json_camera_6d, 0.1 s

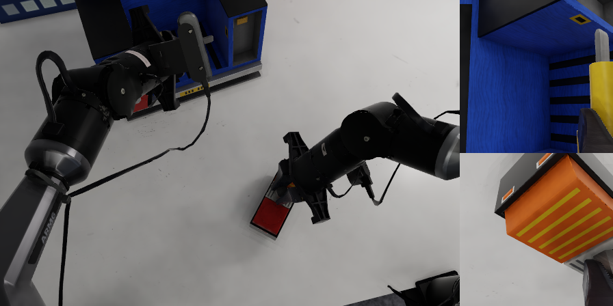R 88 66 614, -40 44 81, 25 90 -36, 19. L -84 -162 570, 26 -46 85, 25 88 40, 16. Camera 683, 0 -37 -93
{"right": {"position": [0.088, 0.066, 0.614], "rotation": [0.881, -0.060, 0.470, 0.253, 0.898, -0.360], "gripper": 0.019}, "left": {"position": [-0.084, -0.162, 0.570], "rotation": [0.933, -0.108, -0.343, 0.249, 0.882, 0.400], "gripper": 0.016}}

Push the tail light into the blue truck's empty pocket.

{"right": {"position": [0.077, 0.041, 0.601], "rotation": [0.841, -0.139, 0.523, 0.285, 0.935, -0.210], "gripper": 0.007}, "left": {"position": [-0.075, -0.157, 0.611], "rotation": [0.932, -0.103, -0.349, 0.247, 0.883, 0.399], "gripper": 0.000}}
